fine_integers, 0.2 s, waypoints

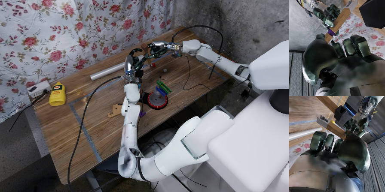R 580 -5 302, -10 100 -1, -99 -10 3, 16, tips 44 -143 241, 43 -169 240, 37 -138 147, 59 -137 142, 72 -143 123. L 577 19 340, 11 -99 2, 99 11 -2, 33, tips -34 150 231, -32 193 230, -9 153 138, 12 156 132, 27 165 118. Camera -57 482 1002, 47 -35 -81, -59 -80 0
58012,-459,30200,-12765,11938,12986,1574,4380,-14333,24058,4314,-16902,24037,3682,-13763,14652,5912,-13701,14190,7248,-14309,12303,57695,1894,33996,11060,12582,-11548,3317,-3375,14957,23126,-3176,19307,22958,-921,15300,13751,1233,15557,13166,2661,16516,11826

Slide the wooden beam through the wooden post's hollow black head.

58012,-460,30202,-12764,11946,12992,0,4379,-14329,24061,4314,-16906,24038,3683,-13763,14653,5911,-13701,14189,7248,-14309,12303,57841,1074,33983,11031,12604,-11559,3579,-3369,14972,23123,-3169,19283,22953,-921,15300,13751,1227,15567,13153,2661,16516,11826
